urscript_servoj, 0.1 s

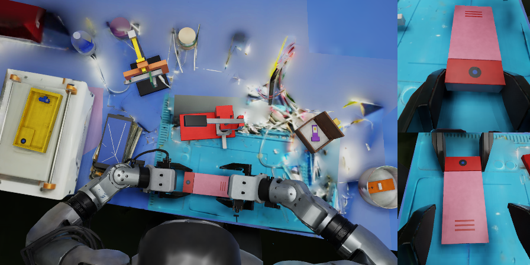R joints -18 -63 44 -26 21 8 34, 154 -52 53, 8 79 -61, 100 -9 1, 67. L joints -24 56 -54 1 -22 -14 -43, 154 32 16, -6 -88 -47, -100 7 0, 50. Camera 159 8 873, 14 0 -99, 4 -100 1
servoj([-0.3104, -1.0909, 0.7647, -0.4489, 0.3697, 0.1367, 0.5949]) # right
rq_move(46) # right
servoj([-0.4192, 0.9748, -0.9391, 0.0099, -0.3888, -0.2446, -0.7544]) # left
rq_move(99) # left

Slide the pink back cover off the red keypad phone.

servoj([-0.2987, -1.0892, 0.7825, -0.4589, 0.3579, 0.1523, 0.5874]) # right
rq_move(45) # right
servoj([-0.4191, 0.9722, -0.9434, 0.0066, -0.3835, -0.2508, -0.7588]) # left
rq_move(148) # left
